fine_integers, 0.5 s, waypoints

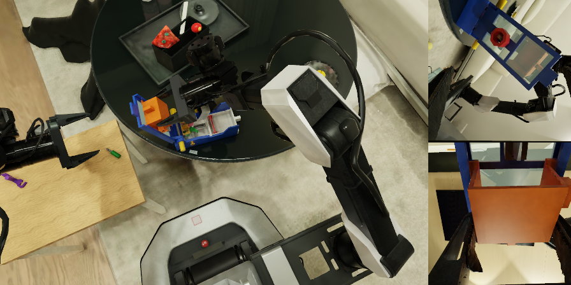R 466 -19 191, 12 94 -33, -99 13 0, 60. L 485 150 157, 10 -92 -38, 55 -27 79, 100. Camera 157 -33 742, 31 -13 -94, -39 -92 0
46644,-1892,19120,-13379,15285,9521,5990,48511,15025,15714,18737,6272,-2872,9997

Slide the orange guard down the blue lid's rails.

46626,-2239,18071,-13376,15319,9516,4738,48516,15027,15707,18731,6261,-2858,10100
